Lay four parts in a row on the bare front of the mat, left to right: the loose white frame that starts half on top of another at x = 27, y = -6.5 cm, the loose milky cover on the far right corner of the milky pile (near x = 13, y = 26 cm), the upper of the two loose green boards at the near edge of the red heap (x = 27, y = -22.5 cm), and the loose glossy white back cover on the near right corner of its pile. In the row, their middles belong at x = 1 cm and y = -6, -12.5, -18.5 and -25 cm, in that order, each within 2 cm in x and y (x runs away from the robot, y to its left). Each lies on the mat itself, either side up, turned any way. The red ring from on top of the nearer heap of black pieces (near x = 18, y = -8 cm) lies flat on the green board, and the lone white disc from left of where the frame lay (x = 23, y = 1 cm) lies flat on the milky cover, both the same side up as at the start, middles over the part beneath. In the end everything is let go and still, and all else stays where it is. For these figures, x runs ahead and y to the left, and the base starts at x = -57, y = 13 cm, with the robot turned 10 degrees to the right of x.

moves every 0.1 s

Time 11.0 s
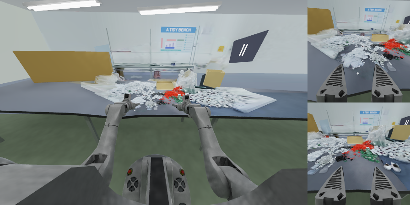C530 R563616436500544590600502499118e552594279 L449615437500545589600500500119e439594280 E500530

R502501496498500500460 L502501495498503505460 E499501
R505502491495500500460 L504502490495506511460
R507501488493500500460 L502502486493508516461
R509499487493500500484 L500500485493509517485
R509499484492499500493 L499500482492511520494
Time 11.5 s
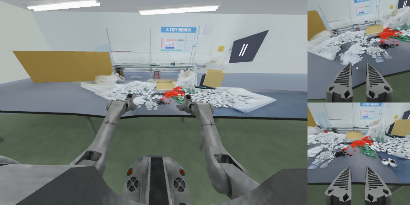C530 R566617430500553585600501499059e554593281 L453616430501554584596522485059e430590284 E500530

R510500482490499499500 L499500480491512522500
R512500481489500499500 L497499479490514523500
R512500482493499500500 L497498479489516524500
R507497489494500500500 L491494490494509515500
R509501485490500499500e576486517 L493494489494510515500
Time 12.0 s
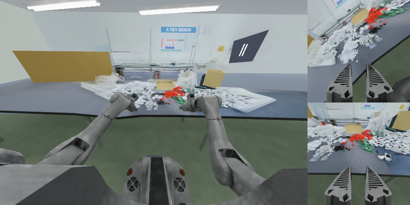C530 R570618423499563578600501501059e560591286 L454617421500566575577548458059e416576293 E500530

R510504477485500500500e591475524 L510504476488518519500
R525504466480501497500e602464528 L510504470486524524500
R535504455475501496500e601456529 L501498472487526526500
R543505445472501496500e632431522 L491488480490526524500e472441519
R550504438469502496500e644408518 L497486482490528522500e480446515
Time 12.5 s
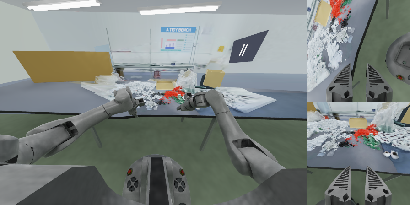C530 R562619420493570571600501508059e579585291 L461622405501583556527554420059e408555302 E500530

R566507431466505496500e636398516 L502490480489530520500
R585514423462509495500e621392513 L504490480489530518500
R600517419460513495500e602393510 L507494477488531516500
R608512423462516495500e581399508 L506489480489531514500
R604503432466517496500e559412506 L505488484490531512500
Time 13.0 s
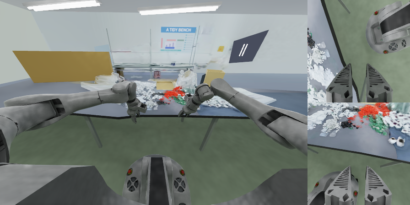C530 R569627399494591541599500515059e606562298 L466624390500594533465531412059e404532308 E500530

R589490448473515497500e537428507 L506489484490531510500
R562480470483510498500e517448509 L507490483491530508500
R532478490491503499500 L508491484491530506500
R513491487491500500500 L509494483491528505500
R509497484491499500500 L509495484491526504500e517473510
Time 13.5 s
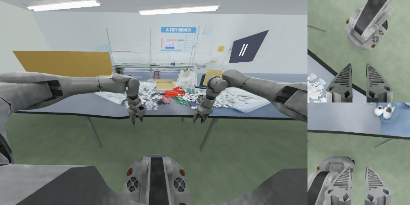C529 R591625382500599512600500504059e613542302 L470625377500599514422509438059e408516311 E500530

R508495488492499500500 L509496485492524503500
R507497488492499500500 L509494489494522501500
R503492494495499501500 L506499486493519501500
R505487501497500500500 L505500488494516501500e517486508
R503490503 L504498495497509500500e512489505
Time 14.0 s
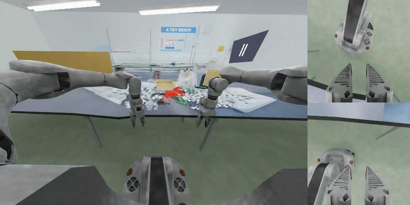C529 R594627374499600498600501505059e611531306 L473625370500600501406501467059e415510315 E500530

R500489509 L503494502500503499500
R501496503 L501498501
R502499501
hold
hold
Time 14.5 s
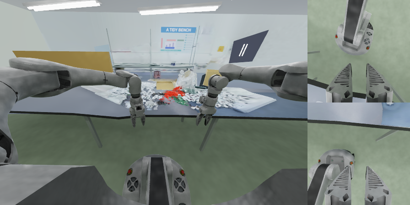C529 R594625375499600499600501505059e610529308 L474624371501600502405501468059e416509315 E500530

hold
B505499501
B510499503
B515498505
B518498506
B520497507
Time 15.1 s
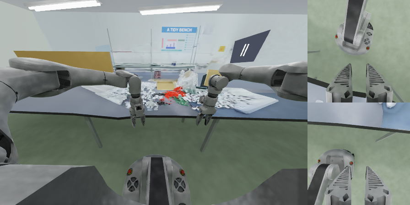C529 R594625376499600499600501505059e610528308 L474624371501600501405502468059e416509316 E500530

B520497507
B521496507
B521496507
B521496507
B521496507
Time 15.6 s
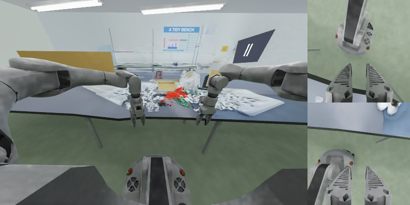C530 R594621376499600499600501504059e609525307 L473620372501600501405502469059e415505317 E500530

B521496506
B521496506
B521496506
B521496507
B521496507
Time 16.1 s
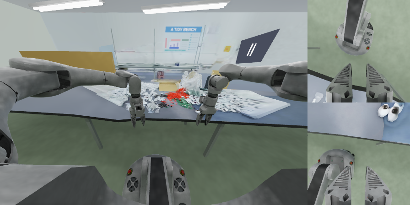C530 R595622376499600499600501505059e611526308 L474622371501600501405502468059e417506316 E500530

B521496507
B521496507
B521496507
B521496507
B521496507
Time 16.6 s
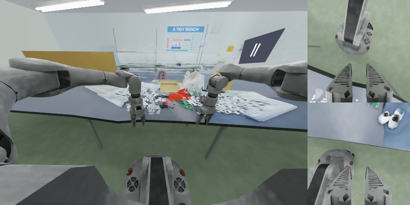C530 R596625380499600499600501506059e612529312 L476625374501600501406502467059e418510318 E500530

B521496507
B520496507
B520496507
B520496507
B521496507
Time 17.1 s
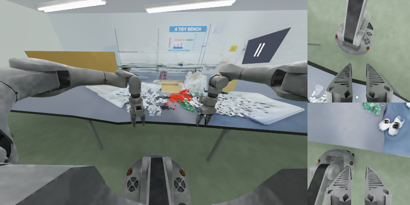C530 R595622381499600499600501506059e611526313 L474621375501600501405502468059e417506320 E500530

B521496507
B521496507
B521496507
B521496507
B521496507
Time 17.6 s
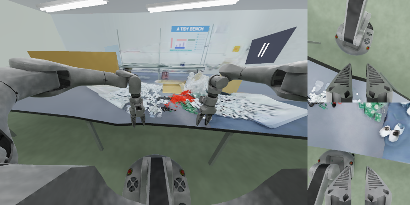C530 R594623381499600499600501505059e610527313 L474622375501600501405502468059e416507320 E500530

B521496506
B521496506
B521496507
B520496507
B520496507
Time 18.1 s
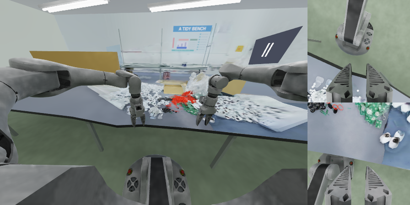C530 R594621377499600499600501504059e608525309 L473621374501600501405502469059e415506319 E500530

B520496507
B521496507
B521496507
B521496507
B521496507
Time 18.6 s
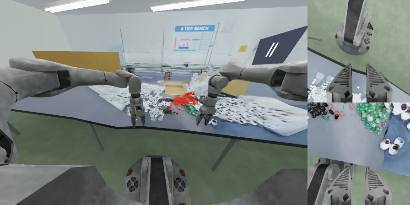C530 R593621381499600499600501505059e609525313 L472621376501600501405502468059e415505321 E500530

B521496507
B521497506
B521497506
B520497507
B520497507
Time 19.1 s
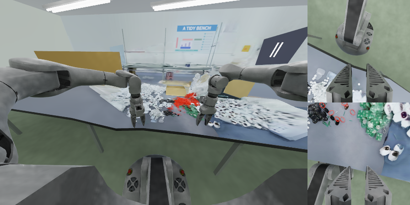C529 R595620378499600499600501506059e611524310 L475620373501600501405502467059e417505317 E500530

B520497507
B521497507
B521498507
B521498507
B521498507
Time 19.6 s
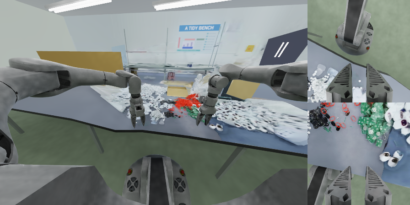C530 R594624380499600499600501505059e610528311 L473624374501600501405502468059e416508319 E500530

B521498507
B521499507
B521499507
B521499507
B521499507
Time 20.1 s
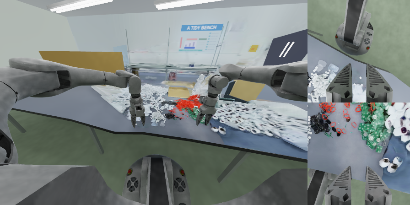C529 R593622380499600499600501506059e609525311 L472621374501600501405502468059e415506318 E500530

B521499507
B521500506
B522500506
B522500507
B522500507
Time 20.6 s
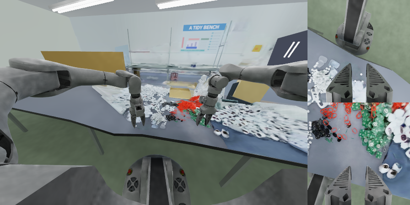C529 R595622380499600499600501505059e611526312 L475621375501600501405502468059e417506319 E500530

B521499507
B521499507
B521499507
B521500507
B521500507
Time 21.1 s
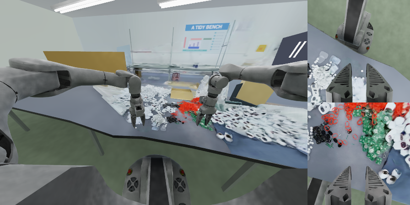C529 R594621380499600499600501505059e610525312 L474621375501600501405502468059e416505320 E500530

B521500507
B521500507
B522499507
B522499507
B522499506
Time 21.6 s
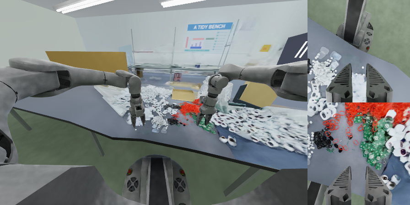C529 R594621382499600499600501506059e610525314 L473621376501600501405502467059e416506321 E500530

B521500506
B521500506
B521500507
B521500507
B522499507
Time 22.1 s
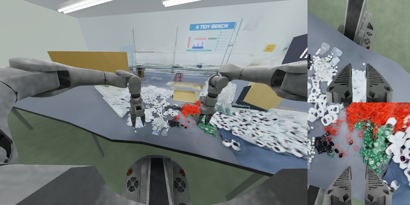C530 R594623379499600499600501505059e609527311 L473622375501600501405502468059e415507320 E500530

B522499507
B522499507
B521499507
B521500507
B521500507
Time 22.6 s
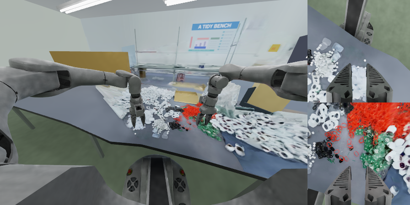C530 R594625380499600499600501504059e609529312 L473624376501600501405502469059e415509321 E500530

B521500507
B521500507
B522499507
B522499507
B522499507
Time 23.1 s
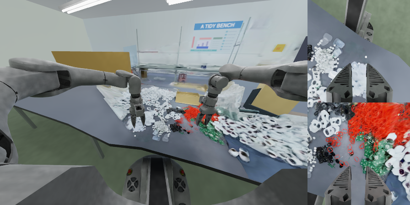C529 R595624380499600499600501505059e610527312 L474623375501600501405502468059e416508320 E500530

B522499507
B521500507
B521500507
B521500507
B521500506
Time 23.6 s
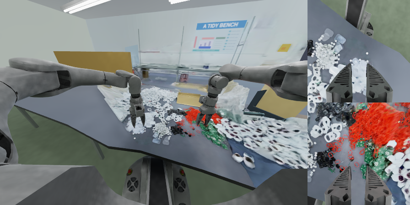C530 R595619380499600499600501505059e610523311 L474619375501600501405502468059e417504320 E500530

B521499507
B522499507
B522499507
B522499507
B522500507
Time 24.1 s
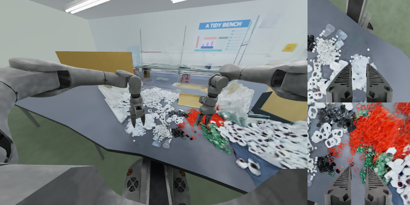C530 R594625377499600499600501505059e610528309 L474624372501600501405502468059e416509317 E500530

B521500507
B521500507
B521499507
B521499506
B517500505
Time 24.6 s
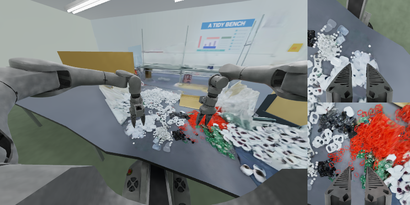C530 R595625381499600499600501505059e611528312 L475624376501600501405502468059e417509320 E500530

B512500503
B507501501
hold
hold
hold
hold
